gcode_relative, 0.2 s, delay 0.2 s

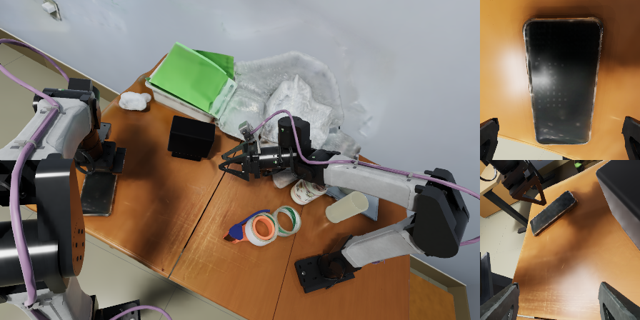R 302 -20 165, 21 88 -44, 73 -43 -52, 57. L 347 289 84, 4 -1 -100, -16 -99 1, 90. Camera 12 201 711, 44 -39 -81, -24 -92 32

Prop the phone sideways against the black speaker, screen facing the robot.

T1 G91 G1 X1.8 Y0.2 Z1.5 A-0.2 B-0.2 C-0.2 S55.9
T2 G91 G1 X-0.2 Y0.1 Z1.4 A-0.3 B-0.3 C0.1 S89.6
